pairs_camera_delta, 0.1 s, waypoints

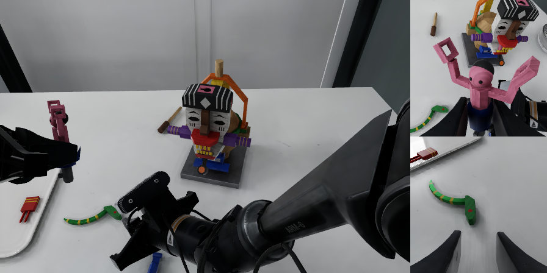R -120 143 498, -66 2 75, 66 -46 59, 29. L -177 18 338, 51 3 86, 86 9 -51, 23. Camera 470, -1 -76 -65

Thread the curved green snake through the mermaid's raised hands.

R: position x=-12 y=+0 z=+3 rotation rx=+6.9 ry=-4.3 rz=-1.3 grip=+1 | L: position x=+2 y=+3 z=-2 rotation rx=-0.4 ry=+0.6 rz=+0.4 grip=-23
